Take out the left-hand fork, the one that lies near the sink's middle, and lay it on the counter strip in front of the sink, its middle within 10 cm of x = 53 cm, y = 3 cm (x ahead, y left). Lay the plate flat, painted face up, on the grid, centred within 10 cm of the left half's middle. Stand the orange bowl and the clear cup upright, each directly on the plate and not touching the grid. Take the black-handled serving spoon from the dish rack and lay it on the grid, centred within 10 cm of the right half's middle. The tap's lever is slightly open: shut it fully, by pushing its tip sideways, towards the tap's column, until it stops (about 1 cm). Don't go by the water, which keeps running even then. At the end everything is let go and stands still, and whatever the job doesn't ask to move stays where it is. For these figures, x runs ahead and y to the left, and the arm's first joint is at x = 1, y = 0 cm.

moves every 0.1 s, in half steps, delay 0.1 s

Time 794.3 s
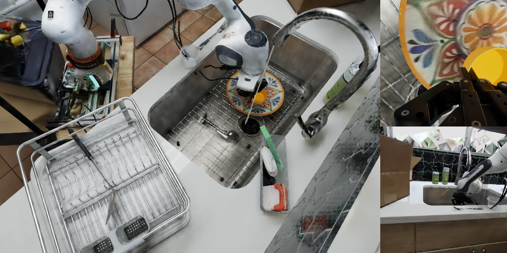C563 R567724399518598504594482530004e463595428

R517532512
R512530508
R511524507
R509520505
R509518505
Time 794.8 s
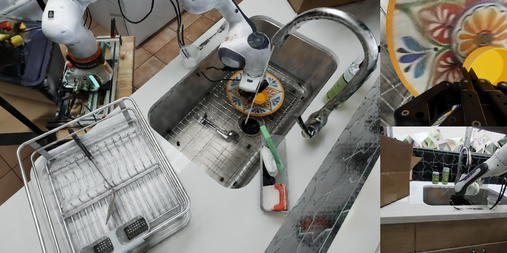C563 R568729401517598504594483531004e465599428

R507520505
R505518503
R505514503
R507508502
R508504501
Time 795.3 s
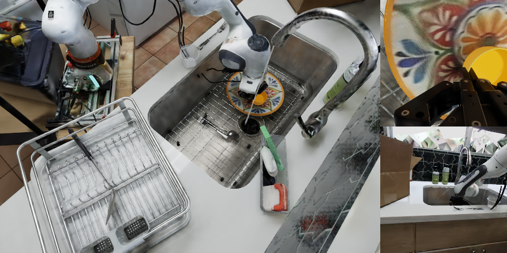C563 R568732401516599504594483531004e466601428

R507504502
R506504501
R503504500
hold
R497502503
